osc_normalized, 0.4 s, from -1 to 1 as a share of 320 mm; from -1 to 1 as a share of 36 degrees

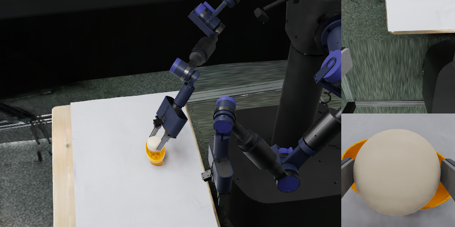R 565 98 89, 51 18 -84, 20 -98 -8, 71. L 412 478 224, -1 0 -100, -1 -100 0, 90. Camera 740 1512 1598, -12 -71 -69, -99 16 0

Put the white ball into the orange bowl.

[0.016, 0.007, -0.055, 0.000, 0.000, 0.000, -0.44, 0.000, 0.000, 0.000, 0.000, 0.000, 0.000, -0.99]
